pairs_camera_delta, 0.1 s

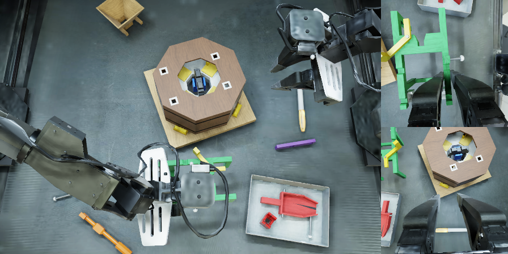R 154 -89 594, -63 23 75, 0 -96 29, 26. L -21 136 613, 46 27 85, 4 94 -33, 10. Camera 722, 0 -33 -94

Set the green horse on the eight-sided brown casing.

R: position x=+25 y=-7 z=+0 rotation rx=-0.6 ry=-2.8 rz=+6.2 grip=-1 | L: position x=+1 y=-25 z=-34 rotation rx=-0.3 ry=+0.0 rz=-1.6 grip=-10
